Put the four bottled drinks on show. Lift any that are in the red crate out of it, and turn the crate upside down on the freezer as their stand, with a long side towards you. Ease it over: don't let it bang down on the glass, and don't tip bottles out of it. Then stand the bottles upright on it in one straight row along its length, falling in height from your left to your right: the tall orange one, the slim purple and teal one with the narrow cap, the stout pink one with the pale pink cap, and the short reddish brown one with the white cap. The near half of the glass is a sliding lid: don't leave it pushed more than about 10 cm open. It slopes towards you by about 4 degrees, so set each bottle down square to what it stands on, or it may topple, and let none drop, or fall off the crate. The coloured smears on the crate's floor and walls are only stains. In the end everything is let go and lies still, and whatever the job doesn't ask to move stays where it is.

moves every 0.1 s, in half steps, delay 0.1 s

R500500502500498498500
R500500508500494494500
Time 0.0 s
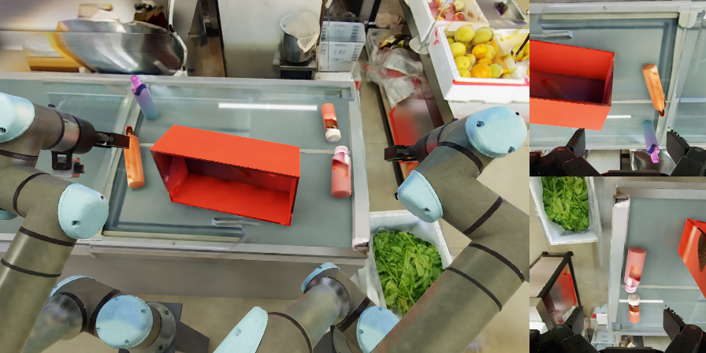C559 R586665360503588547400502503087 L402661367504586551400501506088

R499502520499488488500
R497504532499480482500
R492504546499474476500
R483502555501468470500
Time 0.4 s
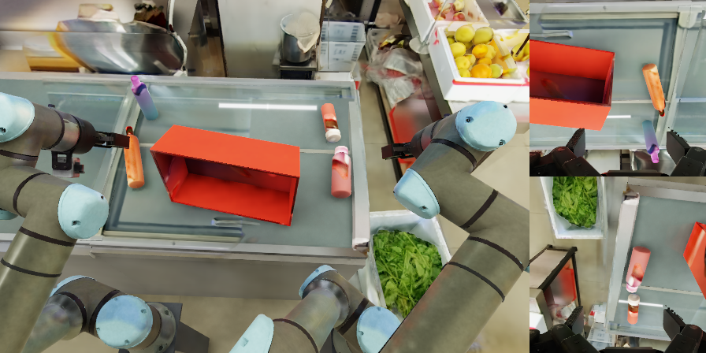C559 R585665365507588548401512492087 L402661367504586551400501506088

R475502567504464464500
R462500576506458460500
R446498586508456458500
R428494593510456456500
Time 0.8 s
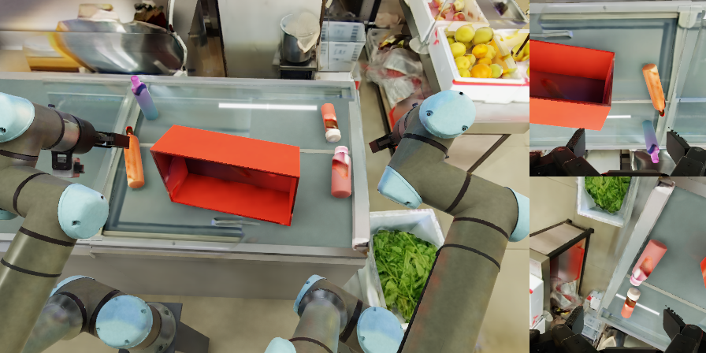C559 R579665379515583553412536469087 L402661367504586551400501506088

R408490594514456455500
R386488591518454455500
R364486582520454457500
R345484569524456459500
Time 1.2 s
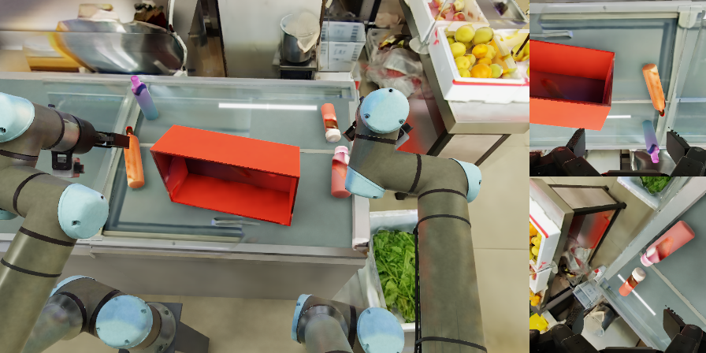C559 R559662396520571567438563452087 L402661367504586551400501506088

R329480552528458461500
R318480532530460463500
R311482507530464467500
R308484485531466471500
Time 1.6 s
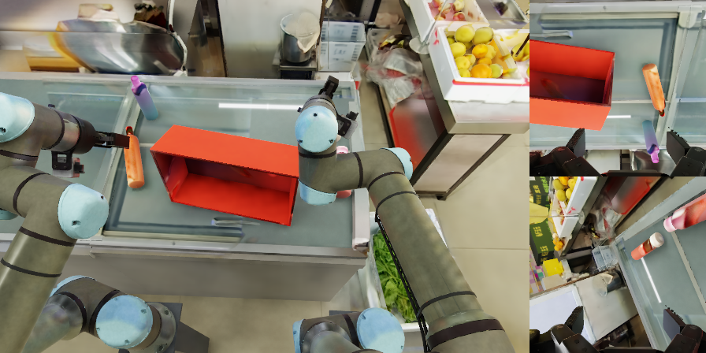C559 R526658403516553584468583454087 L402661367504586551400501506088

R313486463531468477500
R324488446531470481500
R339492431527474485500
R356496419525478489500
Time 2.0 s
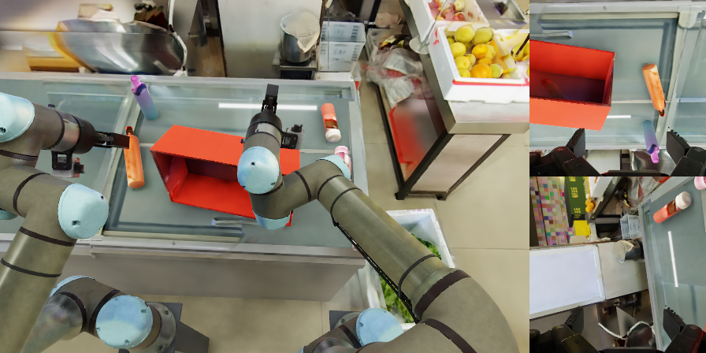C559 R493655394504533594488594467087 L402661367504586551400501506088

R376498416522482493500
R396502417520484495500
R415504424516486497500
R435504435512488499500
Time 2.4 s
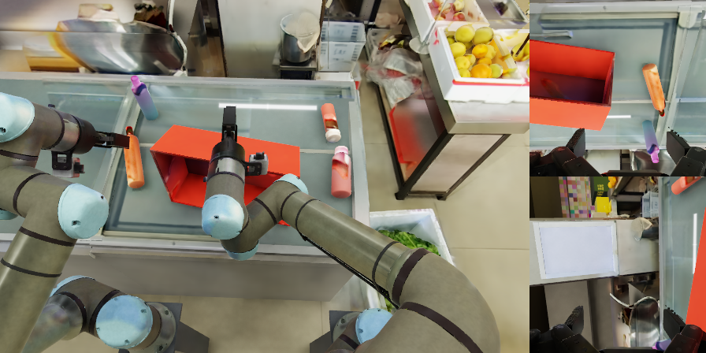C559 R472655379495521598494598479087 L402661367504586551400501506088

R454504450510492498500
R473504469506496500500
R489504485
hold
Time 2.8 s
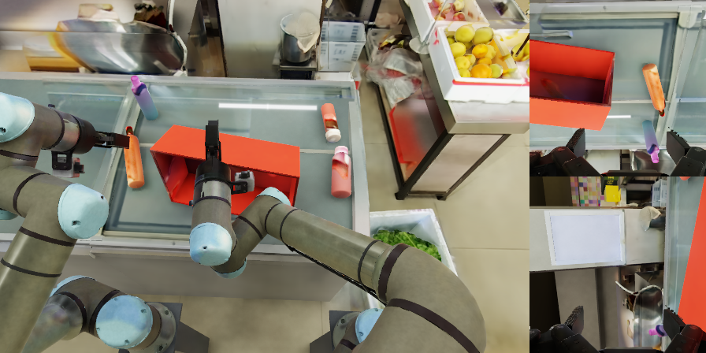C559 R466655372491516598495598483087 L402661367504586551400501506088

hold
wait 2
R498512502
R494544506
R489588512
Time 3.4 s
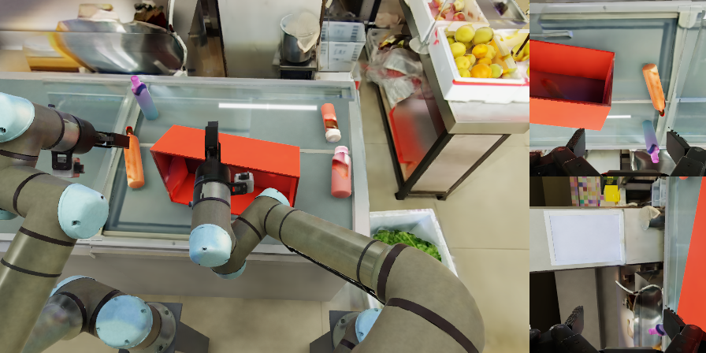C559 R466658372491516598495598483087 L402661367504586551400501506088

R487626511
R494646506
R502650500
R510638492
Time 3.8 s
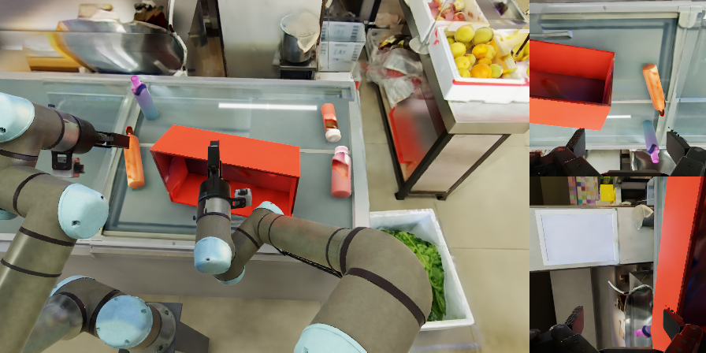C559 R464683373491516598494598483087 L402661367504586551400501506088

R512610491
R510570492
R504530498
R502508500
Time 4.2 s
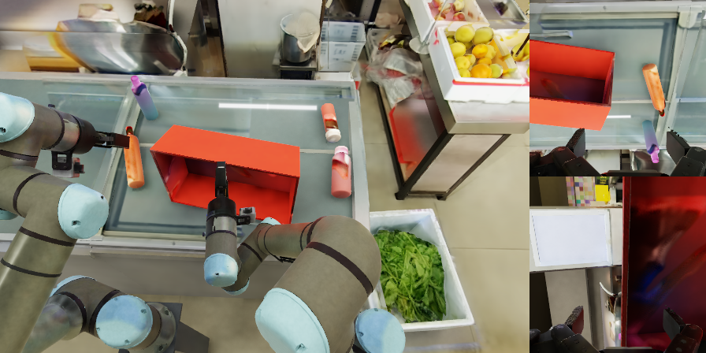C559 R466698372491516598495598483087 L402661367504586551400501506088

hold
hold
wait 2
R499500512500500498460
R497502524500500498460
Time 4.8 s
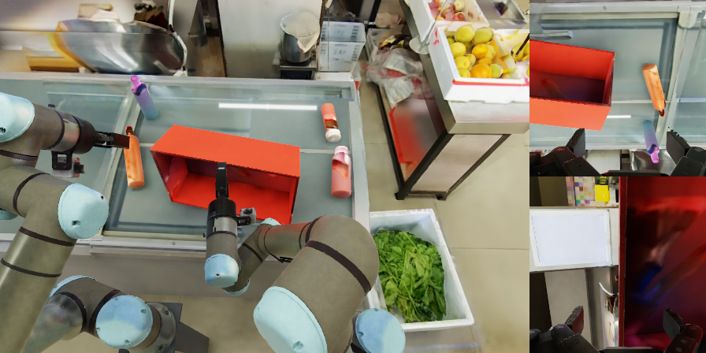C559 R466698372491516598495598483087 L402661367504586551400501506088

R496504534500500500460
R496504534500500500476
R497502526500500500491
R497502524
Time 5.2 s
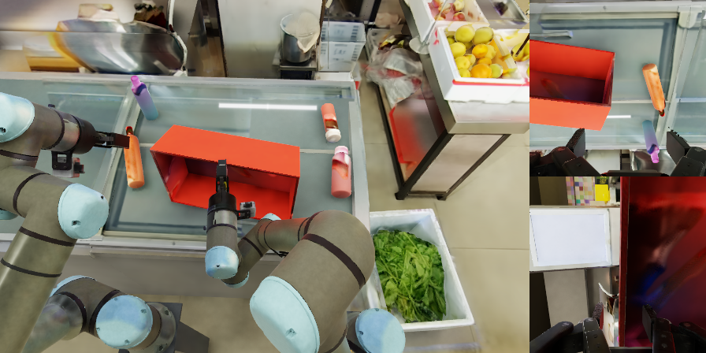C559 R466699378491516598495598483046 L402661367504586551400501506088

R497504528
R496506534
R496504534
R497504524
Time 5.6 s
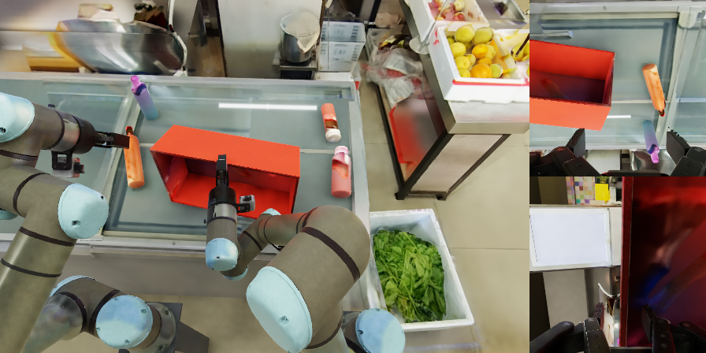C559 R465700383491517598495598483045 L402661367504586551400501506088

R499500512500500500460
R500500504500500500460
R500498502500500500460
R500498500500500500472
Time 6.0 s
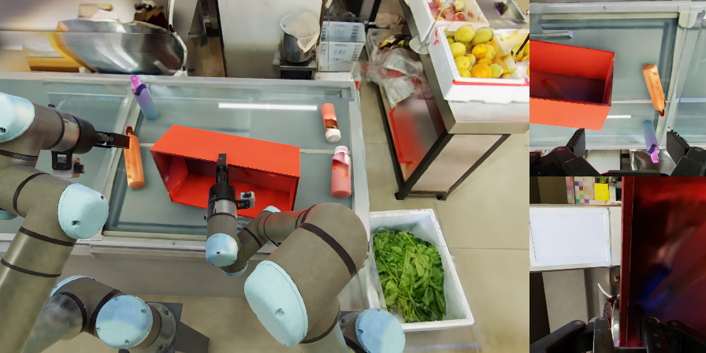C559 R465700385491517598495598483012 L402661367504586551400501506088

R500498500500500500488
R500496500500500502490
R500496500500500502490
R500498500500500502490
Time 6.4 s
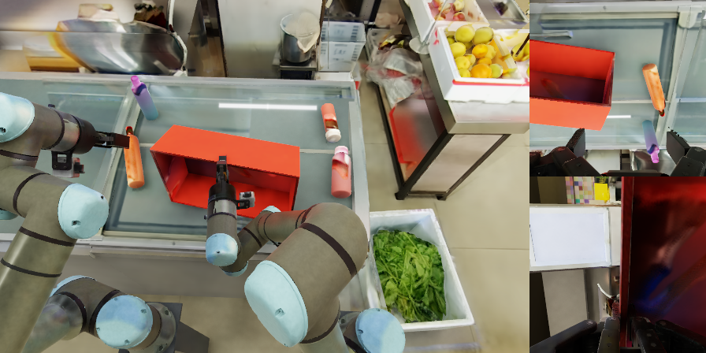C559 R465700385491517598495598483010 L402661367504586551400501506088

hold
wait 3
R500470502502500500490
R500442504
R503412530514494499490
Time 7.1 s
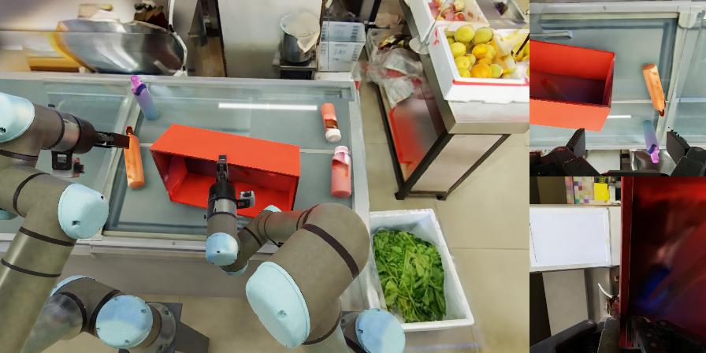C559 R465695385491516598495598483010 L402661367504586551400501506088

R506408554524490497490
R507404574532488497490
R505408576532488497490
R505418568528488497490
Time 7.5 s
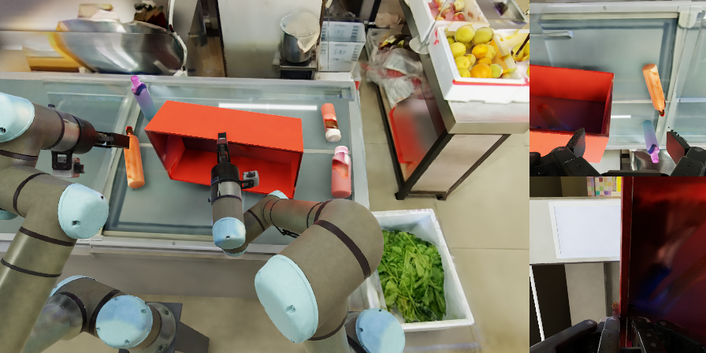C559 R466678396485499599497600500010 L402661367504586551400501506088

R505428560526490497490
R503460532514494499490
R501484516506498500490
hold
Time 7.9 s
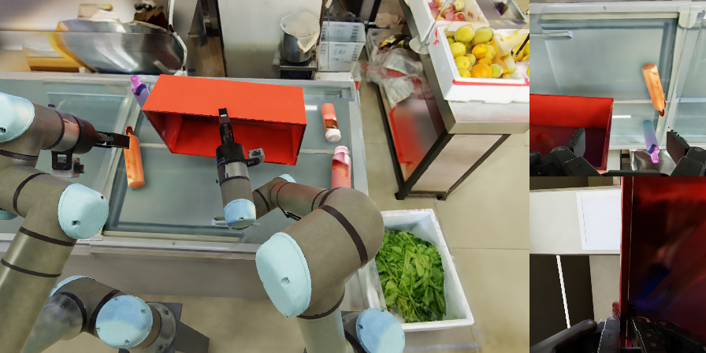C559 R467669404480488597497599511010 L402661367504586551400501506088

hold
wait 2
R495504526502500498490
R490520590504498498490
R492544672508498496490
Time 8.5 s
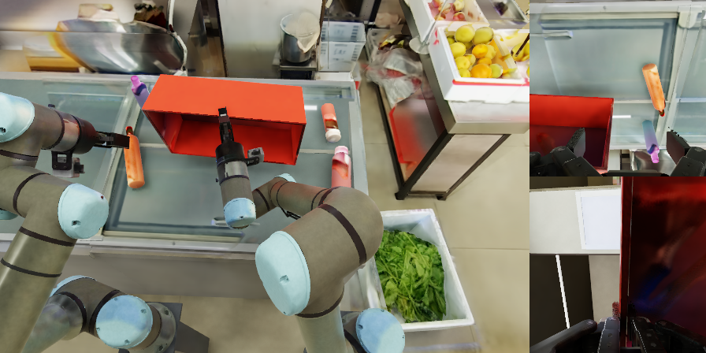C559 R466670409480488597498599512010 L402661367504586551400501506088

R510572729510498496490
R531590738512498495490
R547592704510498494490
R540570634508498494490
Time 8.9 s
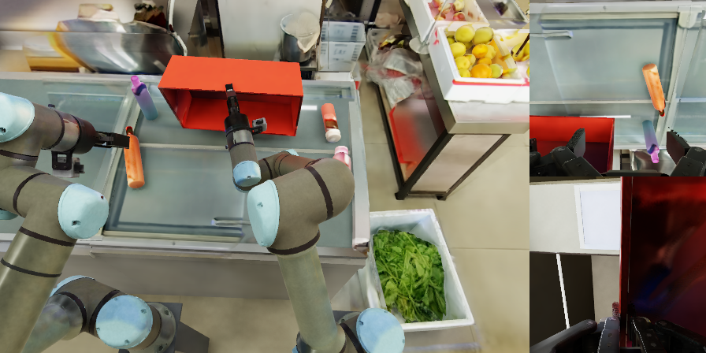C559 R470684450478482596501598519010 L402661367504586551400501506088

R521534559
R503510512
hold
hold
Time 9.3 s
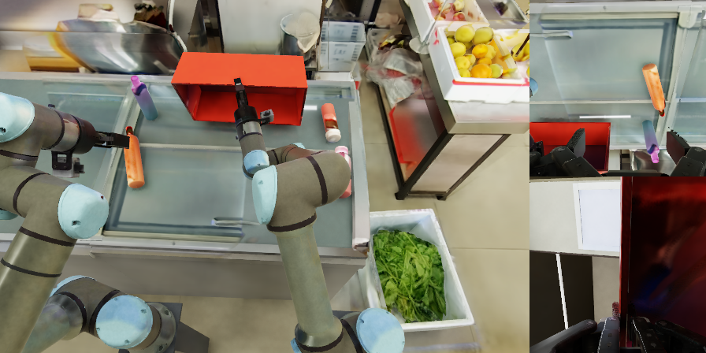C559 R473689458477480595502598521010 L402661367504586551400501506088

hold
R498512500
R498524500
R500534500
R500534500
R500524500
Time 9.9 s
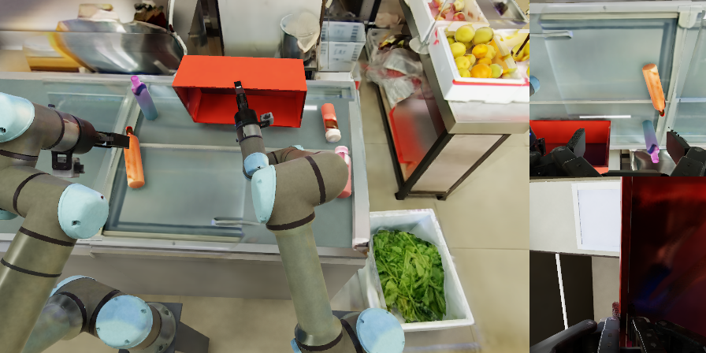C559 R473693457477480595502598521010 L402661367504586551400501506088

R498520490498500500490
R499514480
R497520472496500502490
R497514472496500502490
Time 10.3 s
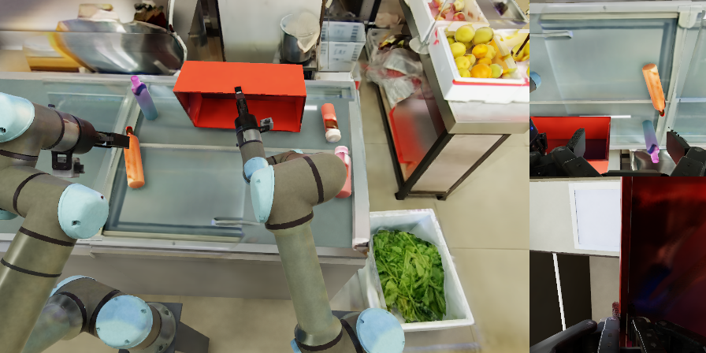C559 R473697455477481596502598520010 L402661367504586551400501506088

R497514470
R499514470496500500490
R497516472
R499514482
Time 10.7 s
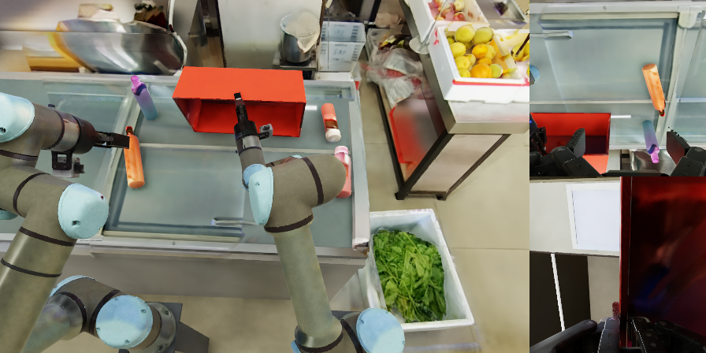C559 R473699449477483596501598518010 L402661367504586551400501506088

R497516480496500500491
R497518476494500500491
R497520468492500500491
R497518470492500500491
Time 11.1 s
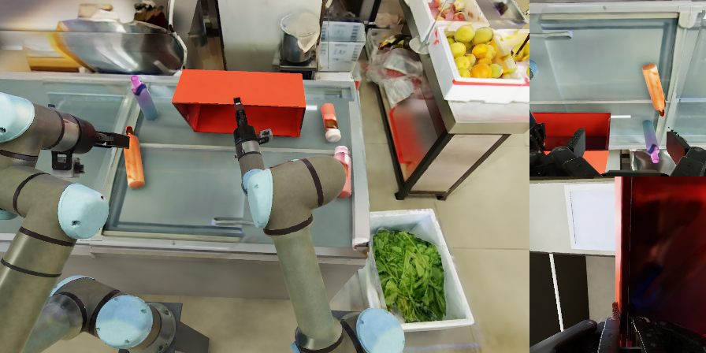C559 R472701445478485596501599516010 L402661367504586551400501506088

R497518470492500500490
R497518470494500500490
R497520470494500500490
R495520470494500500490
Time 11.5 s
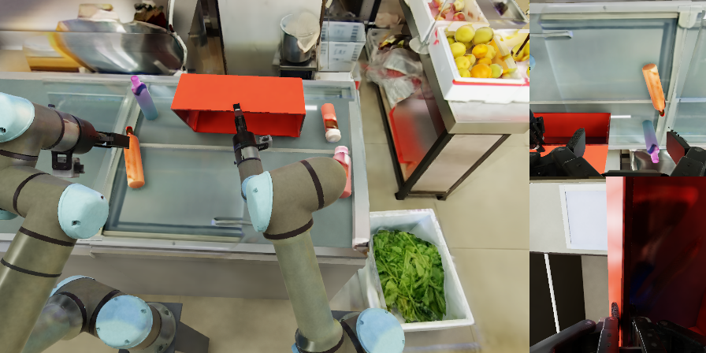C559 R472703440478488597501599513012 L402661367504586551400501506088

R495520470492500500490
R495520470492500500490
R497520470494500500490
R497520470494500500490
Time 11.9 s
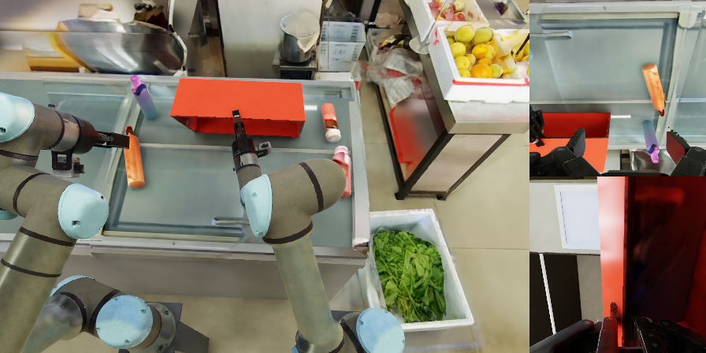C559 R471705434478491597501600510015 L402661367504586551400501506088

R497520470494500500490
R497520470492500500490
R497520472494500500490
R497520470494500500490
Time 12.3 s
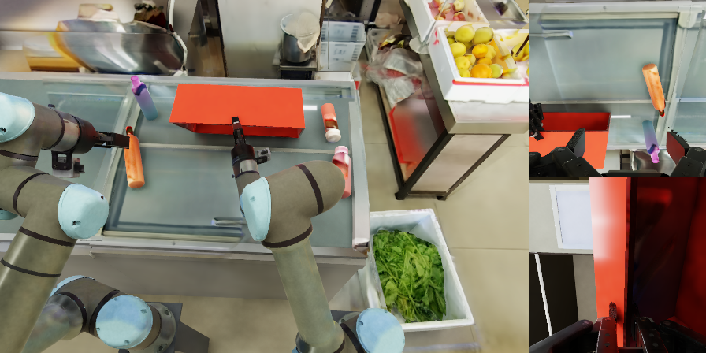C559 R471708429478494597501600506017 L402661367504586551400501506088

R497520470494500502490
R497520470494500502490
R495514472497498488530
R491510470499498476529
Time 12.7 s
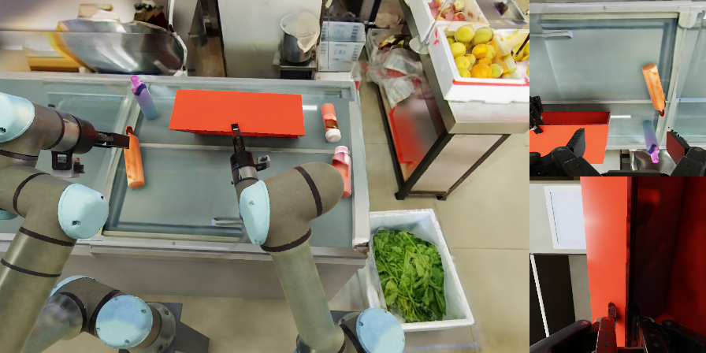C559 R471711424478496597501600504019 L402661367504586551400501506088

R491506476501498474529
R487508479503498474536
R487510481503496468524
R479514479504496460534
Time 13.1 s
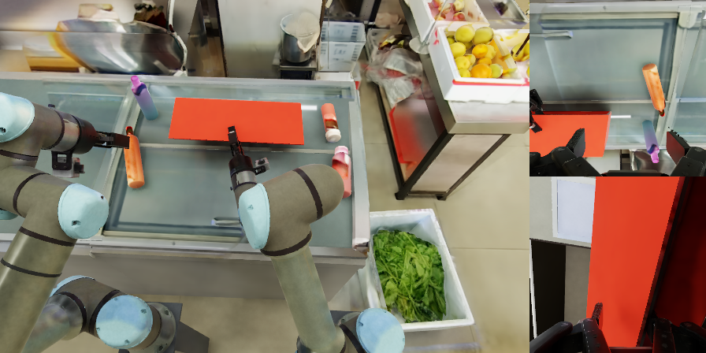C559 R469712419476499597520598506058 L402661367504586551400501506088

R477516481504496460524
R483512487503498474517
R489518487501498480511
R493526486501498478500
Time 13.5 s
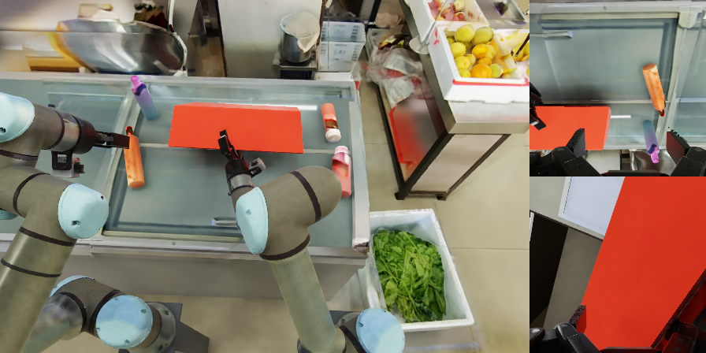C559 R465713417474501597537592509082 L402661367504586551400501506088

R489532481501496472500
R491532484501496474500
R491532484501496476500
R491534482501496474500
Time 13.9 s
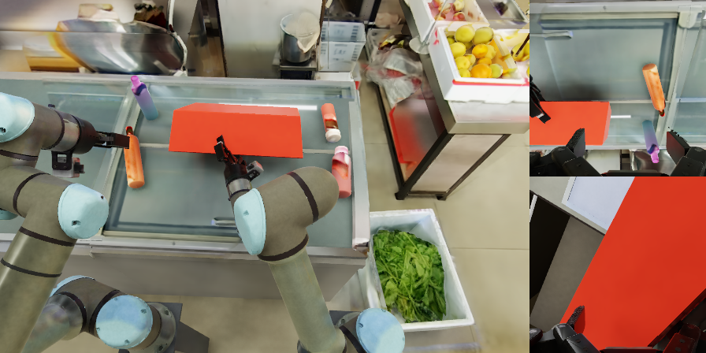C559 R464718414472504596552585512085 L402661367504586551400501506088

R493526486501498480500
R495526488501496482500
R495528488501496480500
R493534484501496474500
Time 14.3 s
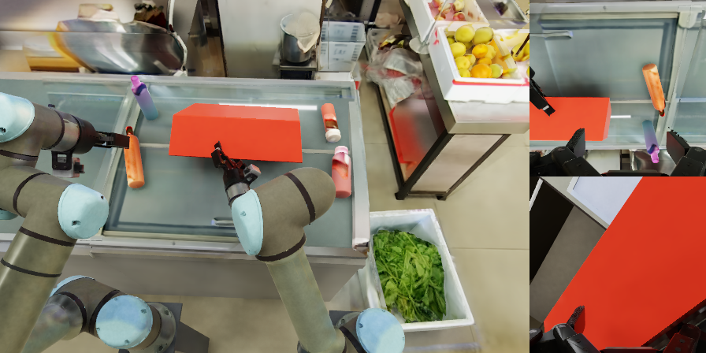C559 R462723411471506595562577514085 L402661367504586551400501506088

R495526488501498482500
R495528488499498482500
R497530488501496480500
R495536484501494474500
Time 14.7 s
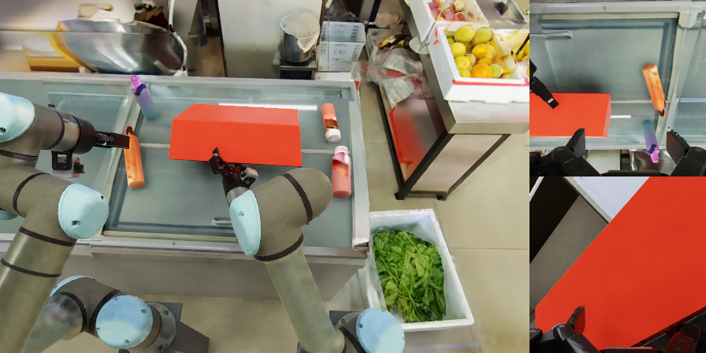C559 R461727409470509595571568516085 L402661367504586551400501506088

R497528488501496482500
R497526488499496482500
R497530488501496480500
R495536486501494474500
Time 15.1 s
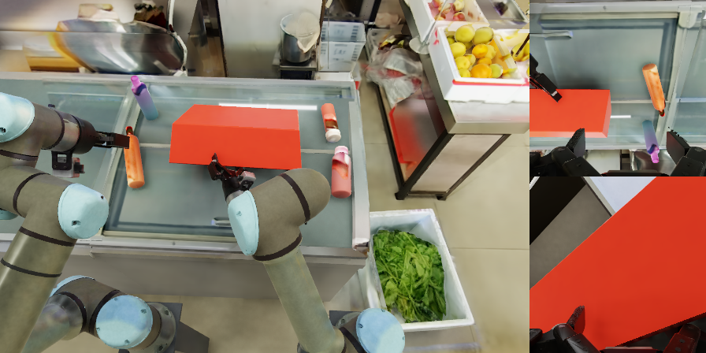C559 R460731407469512594579559519085 L402661367504586551400501506088

R497530488501496480500
R497528488499496480500
R499532488499496480500
R497538486501494476500
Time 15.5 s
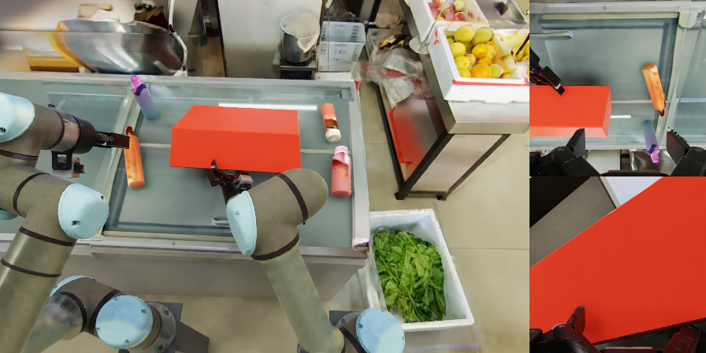C559 R460736405468515594585547522085 L402661367504586551400501506088

R499532488501494482500
R499530488501494482500
R499530488501494480500
R501536488501494474500
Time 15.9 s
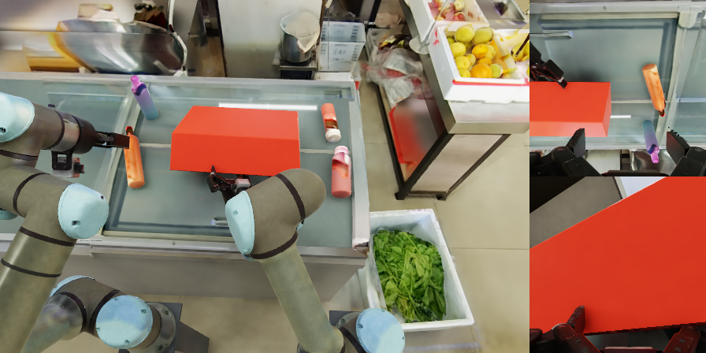C559 R459741403466518593590536526085 L402661367504586551400501506088

R498530490501496480500
R500530490499494480500
R500532490499494480500
R501536488501492476500
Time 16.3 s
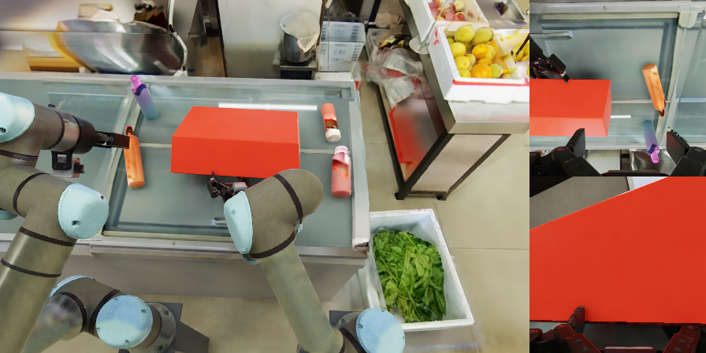C559 R459746401465522591593524529085 L402661367504586551400501506088

R500530490501494482500
R500532490499496486500
R500532490495498488500
R503538488493498488500
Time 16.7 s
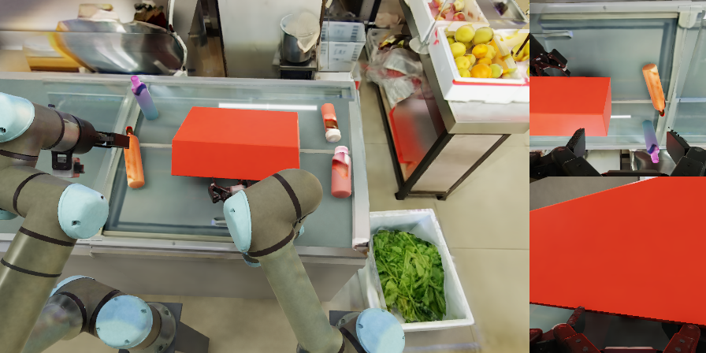C559 R459751399465525590594514532085 L402661367504586551400501506088

R501534488492498490500
R500530490492498492500
R500530492492500492500
R500528490492500494500
